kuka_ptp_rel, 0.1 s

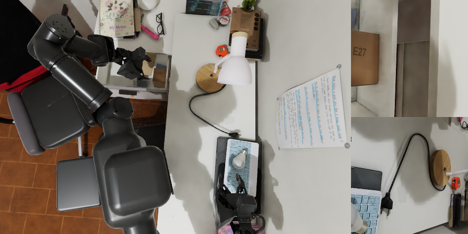R joints -99 -84 95 -137 -81 34 26, 354 -116 148, 21 79 -58, 97 -26 0, 60. L joints 136 48 66 -120 63 -23 -18, 160 508 -57, 67 -23 -71, -32 -95 0, 104. Camera 173 37 916, 5 18 -98, 96 -26 0

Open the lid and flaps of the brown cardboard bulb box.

R: GRIP(59.8)
L: PTP_REL {A1 -3.30, A2 3.31, A3 -4.27, A4 3.34, A5 -0.54, A6 -2.29, A7 1.08}
L: GRIP(103.5)
